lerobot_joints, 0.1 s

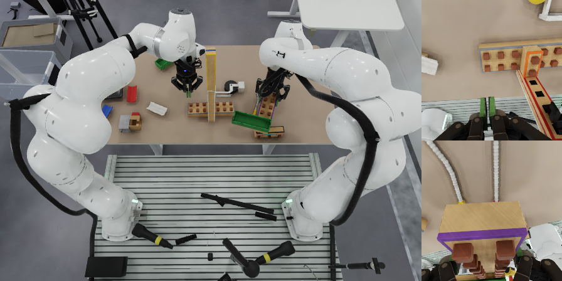R joints 45 2 -30 -123 12 103 29, 418 -253 100, -39 9 -92, -31 -95 3, 65. L joints -32 7 -1 -108 -8 102 -31, 427 101 155, -26 -1 -97, 3 -100 0, 3. Camera -192 -1 1043, 41 1 -91, 0 -100 -1
{"right_j1.pos": 45.2, "right_j2.pos": 1.9, "right_j3.pos": -30.5, "right_j4.pos": -123.2, "right_j5.pos": 11.9, "right_j6.pos": 103.4, "right_j7.pos": 29.0, "right_grip.pos": 79, "left_j1.pos": -31.5, "left_j2.pos": 6.6, "left_j3.pos": -1.1, "left_j4.pos": -108.2, "left_j5.pos": -8.4, "left_j6.pos": 101.5, "left_j7.pos": -30.8, "left_grip.pos": 3}

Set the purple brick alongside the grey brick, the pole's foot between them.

{"right_j1.pos": 46.0, "right_j2.pos": -1.0, "right_j3.pos": -29.2, "right_j4.pos": -126.6, "right_j5.pos": 13.3, "right_j6.pos": 106.3, "right_j7.pos": 35.8, "right_grip.pos": 30, "left_j1.pos": -31.5, "left_j2.pos": 6.6, "left_j3.pos": -1.1, "left_j4.pos": -108.2, "left_j5.pos": -8.4, "left_j6.pos": 101.5, "left_j7.pos": -30.8, "left_grip.pos": 3}
